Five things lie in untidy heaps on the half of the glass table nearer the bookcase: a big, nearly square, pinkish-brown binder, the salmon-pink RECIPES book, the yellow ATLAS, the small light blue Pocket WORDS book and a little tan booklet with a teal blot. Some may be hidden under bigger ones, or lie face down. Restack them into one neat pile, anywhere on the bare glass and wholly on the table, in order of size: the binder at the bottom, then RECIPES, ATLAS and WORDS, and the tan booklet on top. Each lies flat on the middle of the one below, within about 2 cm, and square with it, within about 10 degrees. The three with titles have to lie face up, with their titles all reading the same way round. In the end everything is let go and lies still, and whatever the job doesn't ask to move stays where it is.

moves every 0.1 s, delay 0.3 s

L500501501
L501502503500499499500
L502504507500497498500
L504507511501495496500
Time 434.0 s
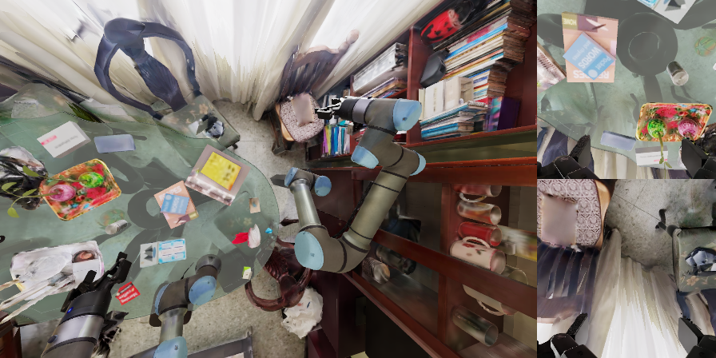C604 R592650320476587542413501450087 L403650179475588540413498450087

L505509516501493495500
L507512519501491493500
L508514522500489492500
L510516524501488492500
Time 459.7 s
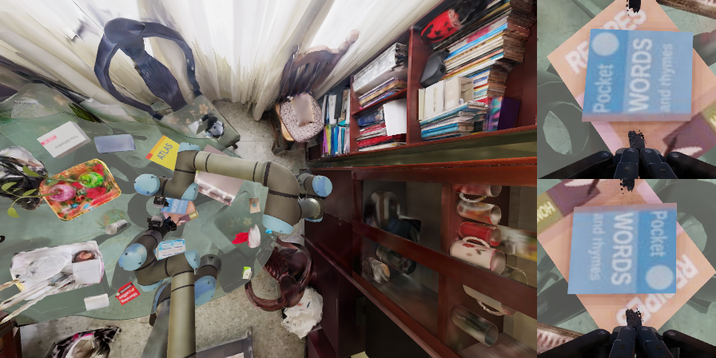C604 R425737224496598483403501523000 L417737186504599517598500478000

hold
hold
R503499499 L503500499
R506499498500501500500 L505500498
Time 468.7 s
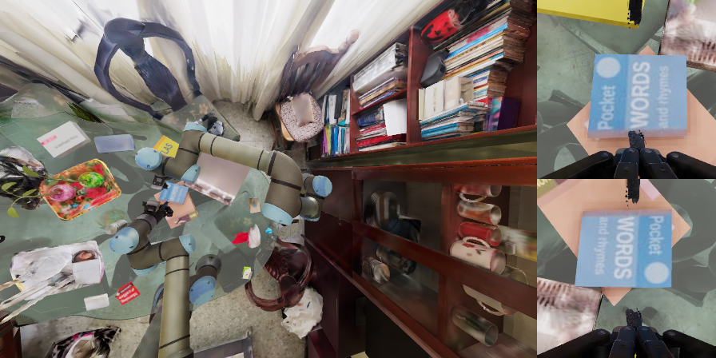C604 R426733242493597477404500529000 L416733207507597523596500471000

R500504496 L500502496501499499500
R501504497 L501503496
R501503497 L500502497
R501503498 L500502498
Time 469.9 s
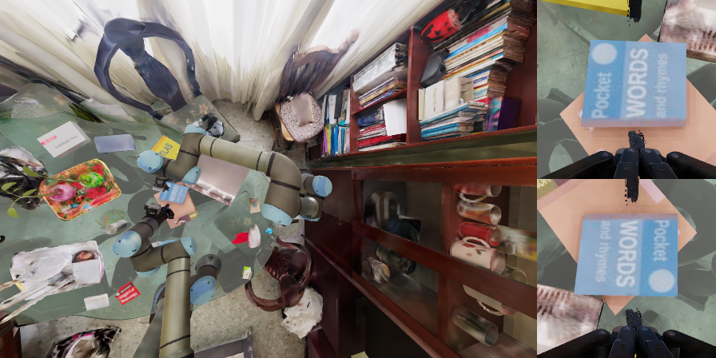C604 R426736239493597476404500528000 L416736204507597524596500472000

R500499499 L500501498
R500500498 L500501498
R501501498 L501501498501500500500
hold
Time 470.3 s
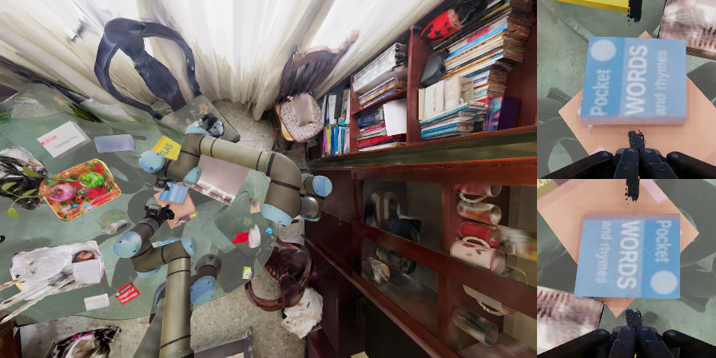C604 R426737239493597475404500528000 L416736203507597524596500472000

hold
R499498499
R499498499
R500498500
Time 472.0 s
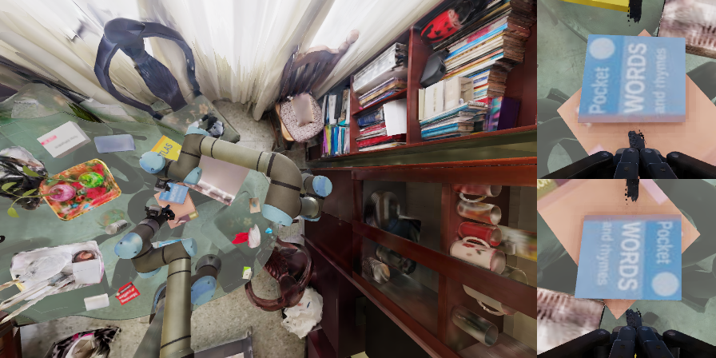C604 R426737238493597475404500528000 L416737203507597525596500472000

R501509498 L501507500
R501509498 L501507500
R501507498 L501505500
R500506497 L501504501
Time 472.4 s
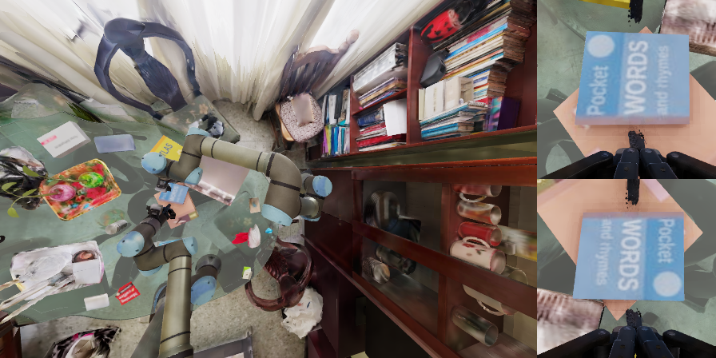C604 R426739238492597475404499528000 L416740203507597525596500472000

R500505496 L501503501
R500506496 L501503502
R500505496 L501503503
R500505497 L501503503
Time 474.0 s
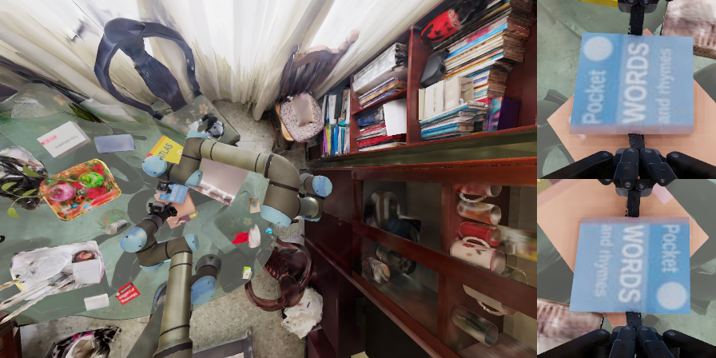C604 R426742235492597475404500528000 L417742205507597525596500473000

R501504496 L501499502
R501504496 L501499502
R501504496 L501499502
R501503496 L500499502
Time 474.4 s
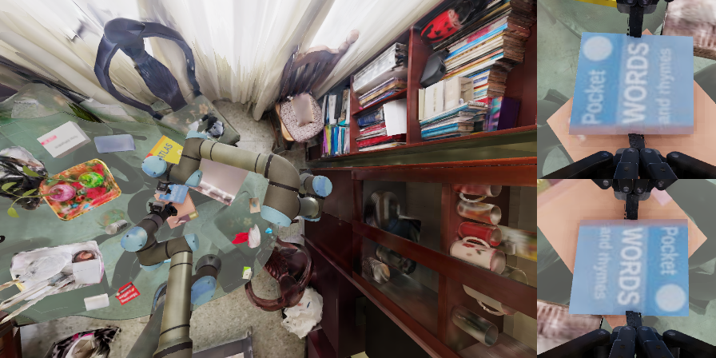C604 R425741235492597476404499528000 L417742206507597524596500473000

R501503496 L500499502
R501503496 L500499502
R501504496 L501499502
R502503500 L500499500
R503503503 L499499498
R503503506 L499499496
R503502506 L499500496
R499501504 L497501498
R496501502 L495501499
R494501502 L494501500
R495503502 L495500501
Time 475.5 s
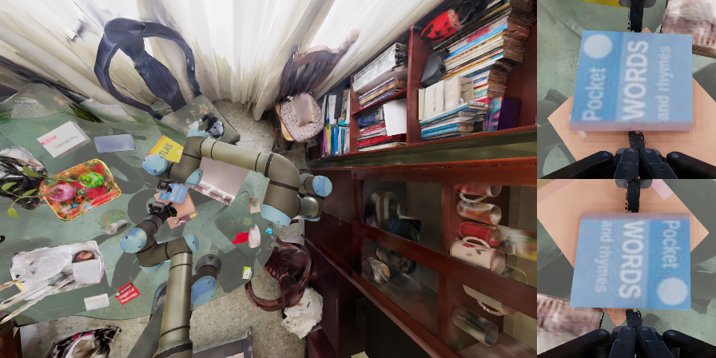C604 R426742237493597475404500528000 L417742205507597525596500472000

R495503502 L496500501
R496502502 L496500500
R496502502 L497500500
R497502501 L497501501
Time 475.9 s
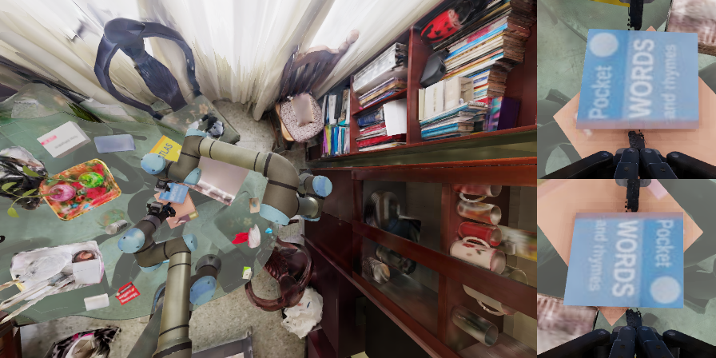C604 R424742237492597475404499528000 L415742205507597525596500472000

R497503501 L497501501
R498503501 L497501500
R497503501 L497500500
R497503501 L498501500
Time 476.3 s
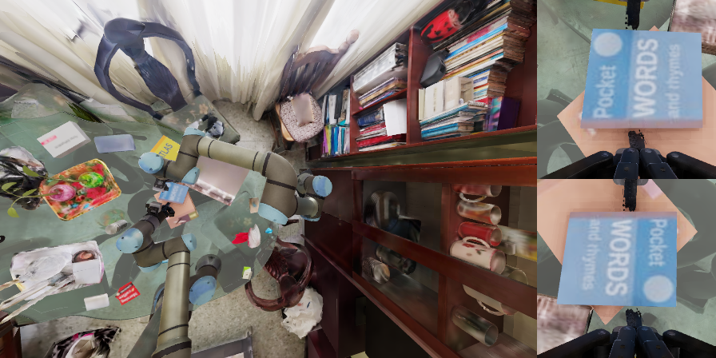C604 R423741238492597475404499528000 L414742205507597525596500472000

R497503501 L498501501
R499503500
R500503500
R500504499
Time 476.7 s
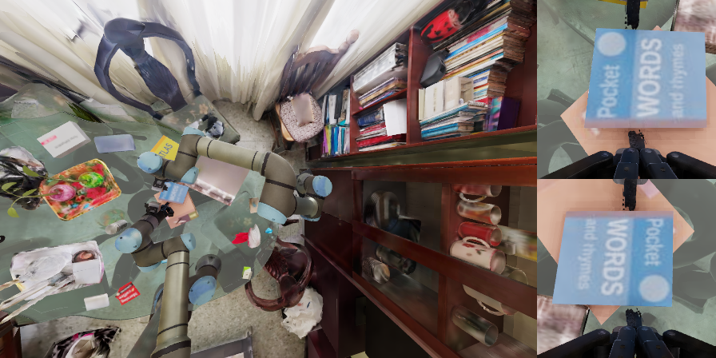C604 R422742238492597475404499528000 L413742205507597525596500472000

R500505499 L500501501
R500506499
R500505498
R500506498 L500500501
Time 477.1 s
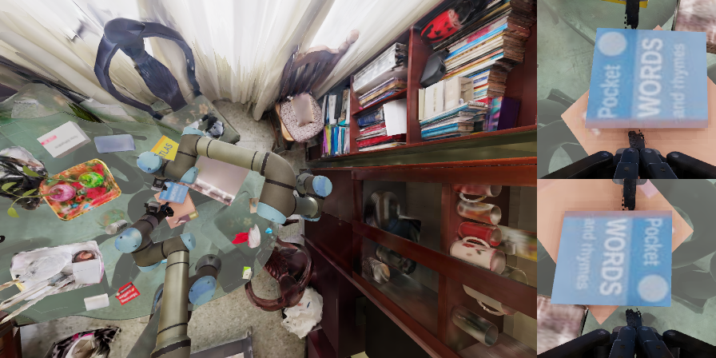C604 R422742239492597475404500528000 L413742205507597525596500472000

R500505498
R500504498
R500503498
R500503499
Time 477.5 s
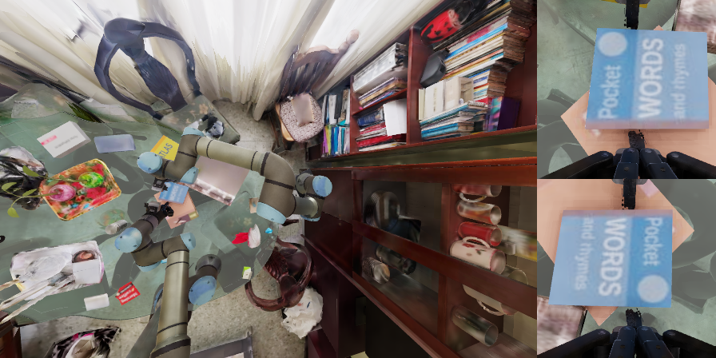C604 R422743238492597475404499528000 L413743205507597525596500472000

R500502500
hold
hold
hold
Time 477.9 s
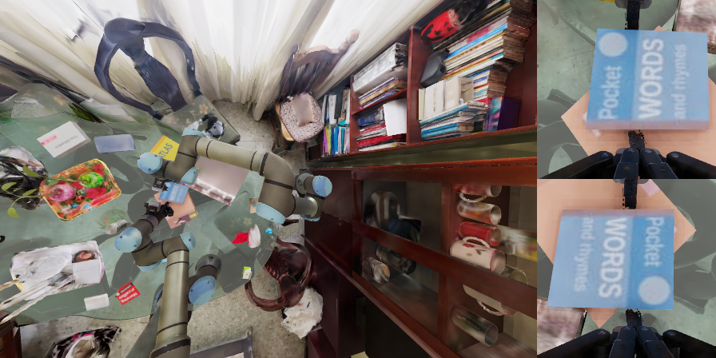C604 R422743238493597475404500528000 L413743206507597525596500472000

R500501499 L501500501
R500501498 L501501502
R500501498 L501501503
R499500497 L500501502
R499500497 L500500502
R499500496 L500500502
R500500497 L501500503
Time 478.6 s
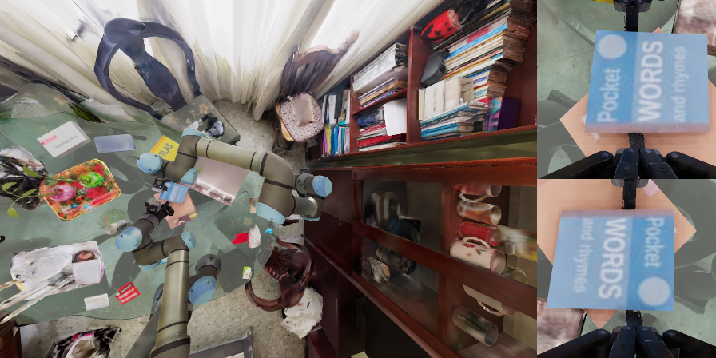C604 R421744238493597475404500528000 L414743206507597525596500472000

R499500496 L501500503
R499500495 L501499503
R499500495 L501499503
R500500494 L501499503
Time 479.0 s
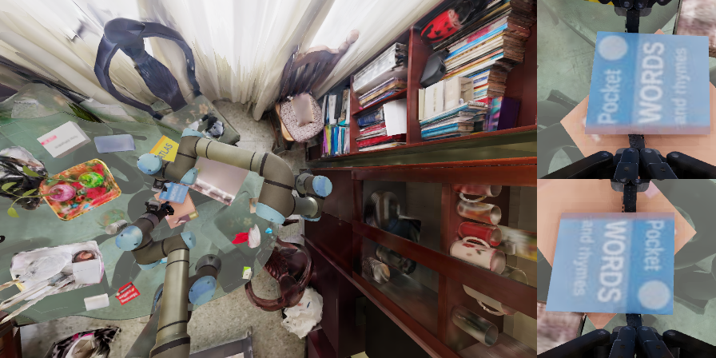C604 R421744237493597476404500528000 L414743207507597525596500473000

R500500494 L501499503
R500500494 L501499503
R500500500 L500500500
R500500500 L500500500500500500500
R500500500 L500497495
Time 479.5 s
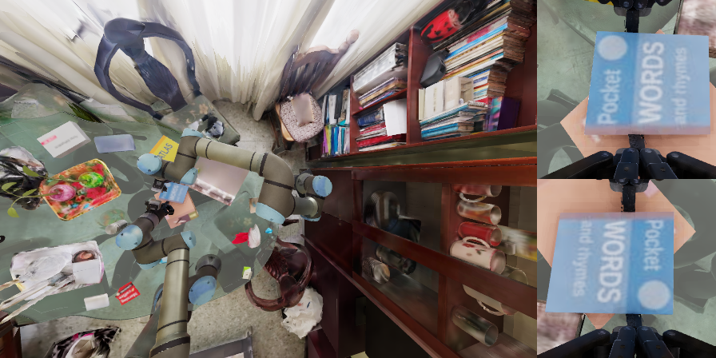C604 R421744237493597476404500528000 L414743207507597524596500473000

L499498496
L500498496
hold
hold
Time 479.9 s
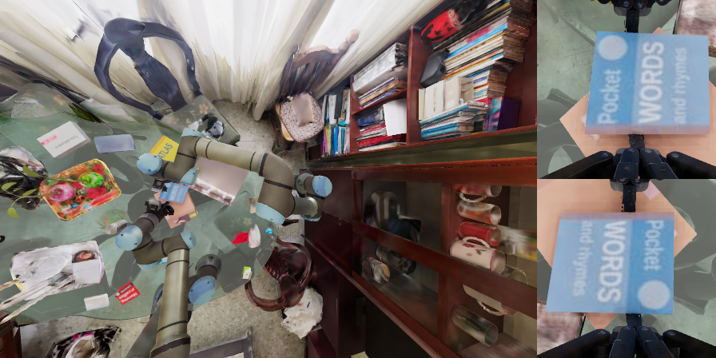C604 R421744237493597475404500528000 L414742206507597524596500473000

hold
L500501499
R500500499 L500500500
hold
L500500501
R500500498
R500500498 L500500502
R500500498
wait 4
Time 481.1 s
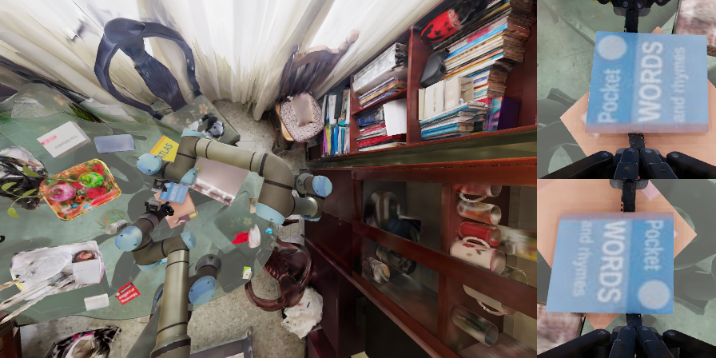C604 R421744237493597475404500528000 L413742206507597524596500473000

hold
L500501500
L500502500
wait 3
R499500499 L501500500
L501500501
R499500498
R499500497 L501500502
R499500497 L501499503
R499500497 L501499503
R499500496 L501499503
R499500496 L501499503
R499500496 L501499502
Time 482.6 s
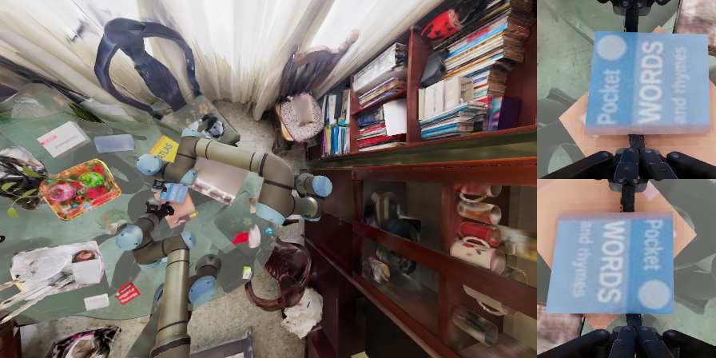C604 R421744237493597476404500528000 L414743207507597524596500473000

R499500496 L501499502
R499500496 L501499502
R499500496 L501499502
R499500496 L501499502
R499500496 L501499502
R499497496 L501496502
R500495496 L501494502
R500491496 L501490502
R499488496 L500488503
R499490497 L500490503
R498494497 L500494503
R499496497 L500497503
R499497497 L500497503
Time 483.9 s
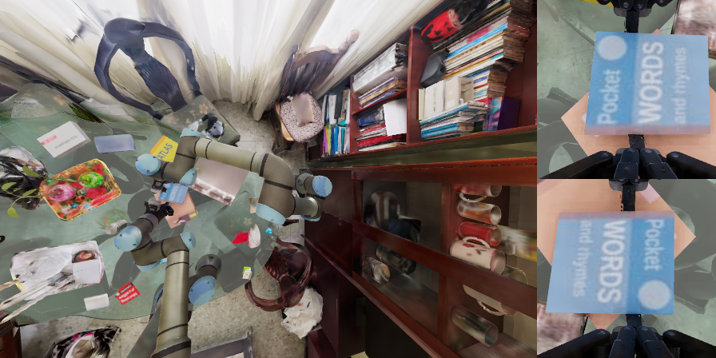C604 R421742237493597476404500528000 L414741206507597523596500473000

R499497497 L500497503
R499497497 L500497503
R499497497 L500497503
R499497497 L500498503
R499495501500501500500 L500495507
R499493504 L499493511501501500500
R498492509500502501500 L498493516501502500500
R498493511 L498495518501503500500
R498494513500502501500 L499496519501503500500
R499496512 L499497519
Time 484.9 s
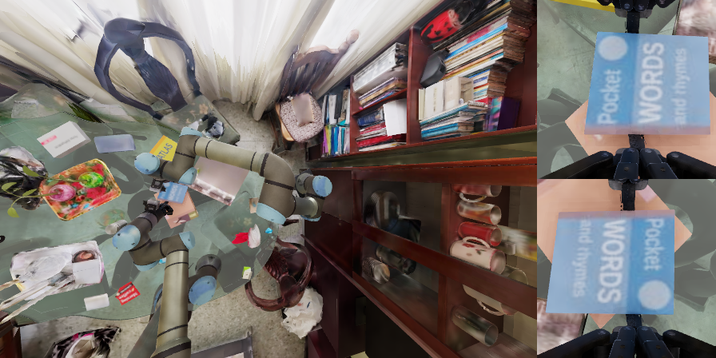C604 R421741238493597476404501529000 L413739208507597523596500473000

R499497512499502500500 L499497519501503500500
R499498513499502500500 L499498519
R498498512 L499498519501503499500
R498500508500502501500 L499498514
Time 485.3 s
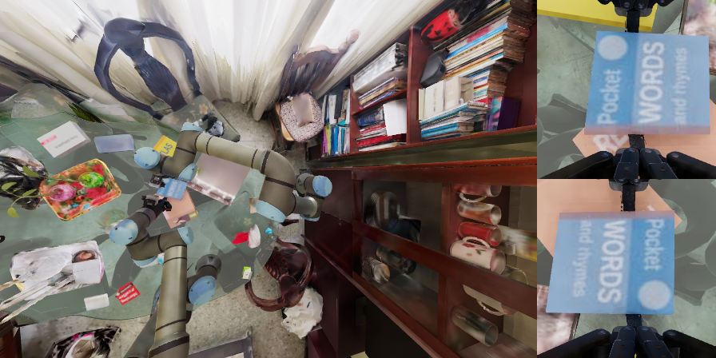C604 R421739244492597477405500532000 L412738214507597523595500470000

R499500508 L499498514500502500500
R499500509499502501500 L499498516500502500500
R499497513499502500500 L499498520501503500500
R498497512 L499498519501503500500
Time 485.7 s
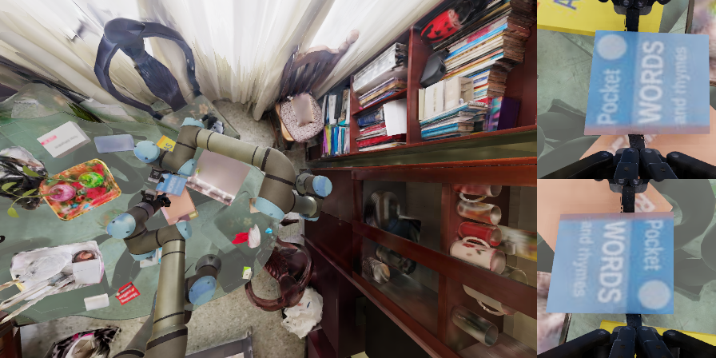C604 R421740249491597477406500535000 L412738219509597523595499467000

R499499508 L499498515
R499500509500501500500 L499497516501502500500
R499500510500502500500 L499498516501502500500
R499500513 L499498519501503499500
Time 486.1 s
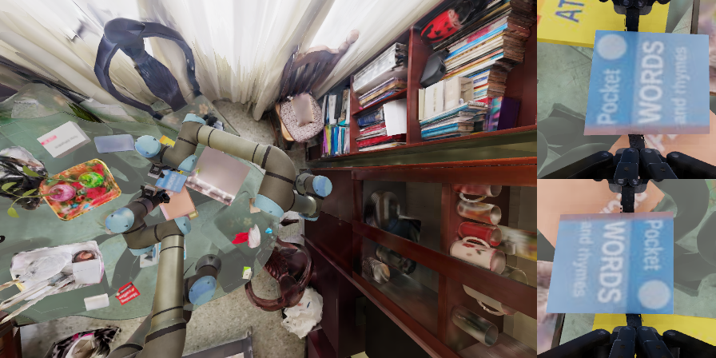C604 R421739254491597477407500537000 L411738224509597523594500465000

R499500512499502500500 L499498519501503499500
R499500509 L500498515
R498500509499502501500 L499498515501502500500
R498500510 L499498516
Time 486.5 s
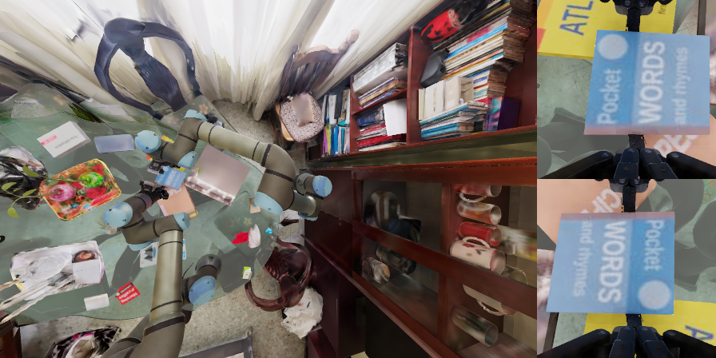C604 R421739260490597477408500539000 L410738230510597523593499462000

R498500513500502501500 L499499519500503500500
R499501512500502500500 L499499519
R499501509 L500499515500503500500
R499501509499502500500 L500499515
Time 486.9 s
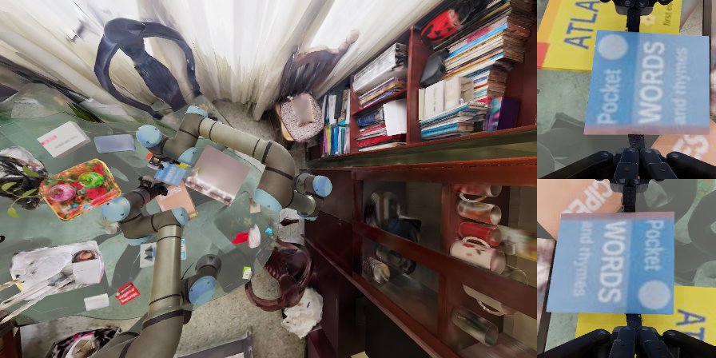C604 R421739264489597477409500541000 L409738235510597523592500461000

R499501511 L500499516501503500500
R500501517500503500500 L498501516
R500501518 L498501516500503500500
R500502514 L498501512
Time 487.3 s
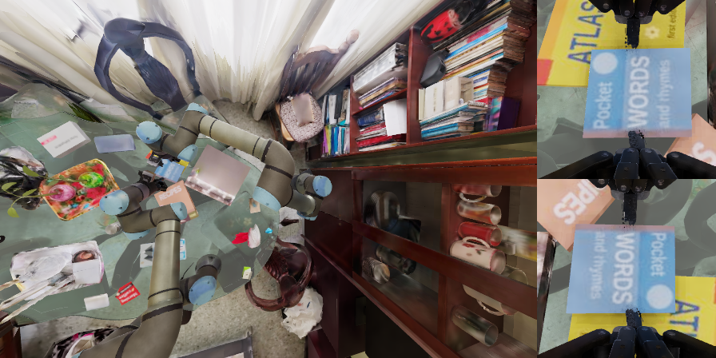C604 R420739267489597477410500543000 L409738240511597522591500458000

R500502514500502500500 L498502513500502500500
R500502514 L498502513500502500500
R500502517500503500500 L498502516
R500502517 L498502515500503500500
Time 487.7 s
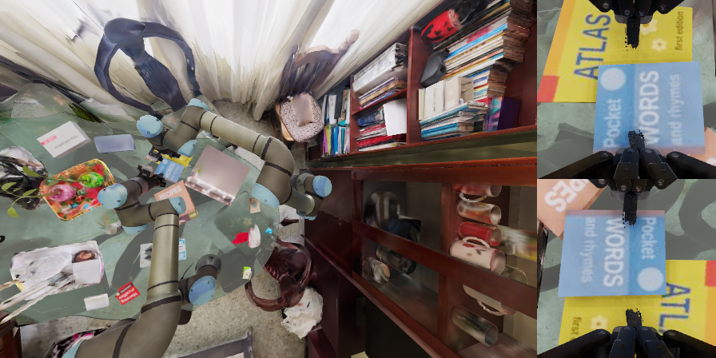C604 R420739272488597478411500545000 L408739246511597522590500456000

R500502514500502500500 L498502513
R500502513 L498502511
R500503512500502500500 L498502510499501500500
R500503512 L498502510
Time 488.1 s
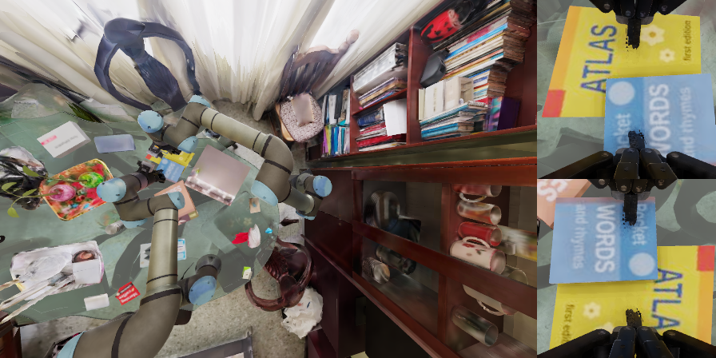C604 R420740277488597478412500547000 L408739251512597522588500453000

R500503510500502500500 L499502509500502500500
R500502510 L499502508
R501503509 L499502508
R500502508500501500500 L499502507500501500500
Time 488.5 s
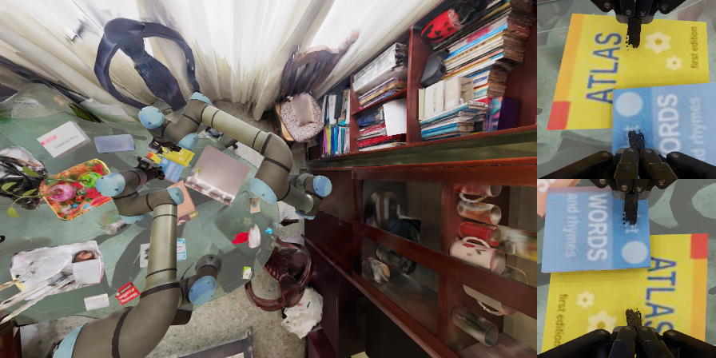C604 R420741281487597478413499549000 L407740255512597522588500452000

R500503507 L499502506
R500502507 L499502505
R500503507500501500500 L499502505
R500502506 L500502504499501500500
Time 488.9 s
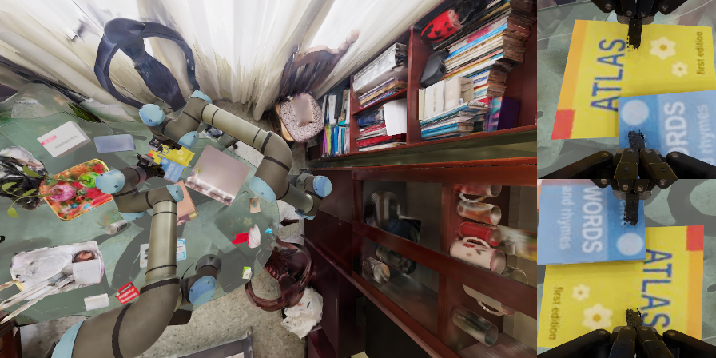C604 R420741283487597478413499550000 L407741258512597522587500451000

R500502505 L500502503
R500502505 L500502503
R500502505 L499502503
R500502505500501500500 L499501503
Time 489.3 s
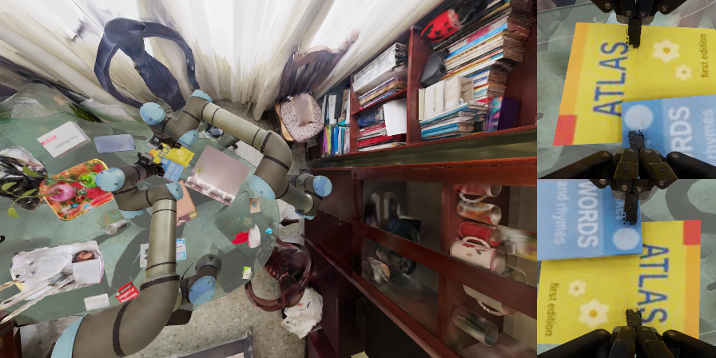C604 R420742285487597478414500551000 L406741259513597522587500450000

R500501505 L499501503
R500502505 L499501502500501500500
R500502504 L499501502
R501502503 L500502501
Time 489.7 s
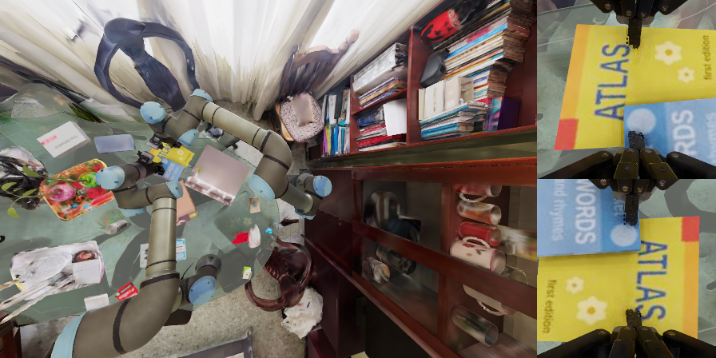C604 R420742286486597478414500551000 L406742261513597521586500450000

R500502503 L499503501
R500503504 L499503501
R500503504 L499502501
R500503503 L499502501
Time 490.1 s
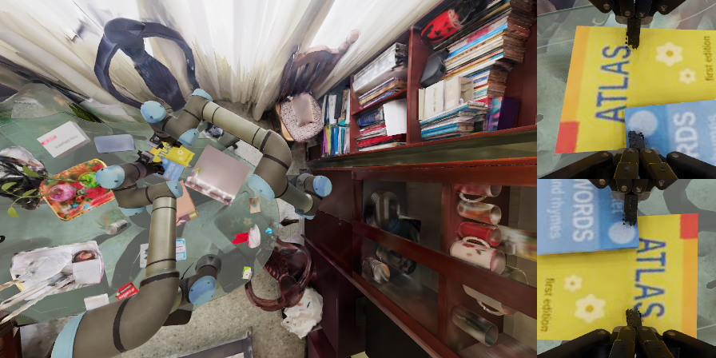C604 R420743286486597478414500552000 L406742261513597521586500449000

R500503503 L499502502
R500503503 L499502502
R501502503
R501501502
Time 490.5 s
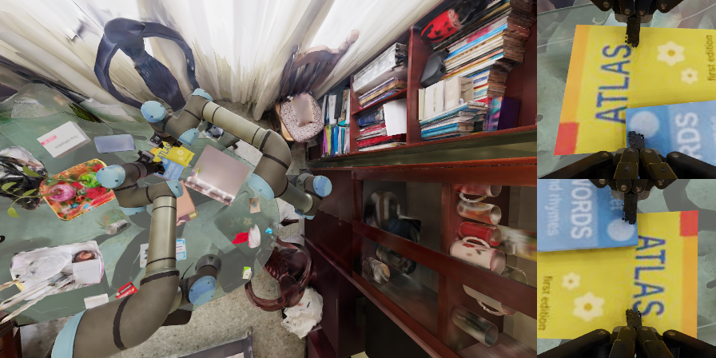C604 R420744287486597478414500552000 L406743262513597521586500449000

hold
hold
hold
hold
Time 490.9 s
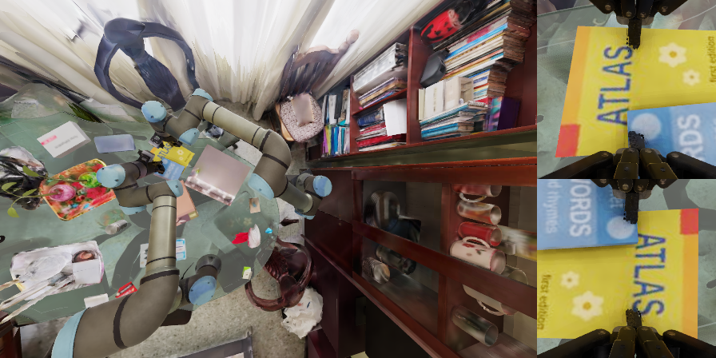C604 R420744287486597478414500552000 L406743262513597521586500449000

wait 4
R500498500 L500497499
R500496500 L500493499
R500494498 L500489494
R500493497 L501488491
R500493495 L501489486500499500500
R500496495 L500492489
R501497492500499499500 L500494488500498500500
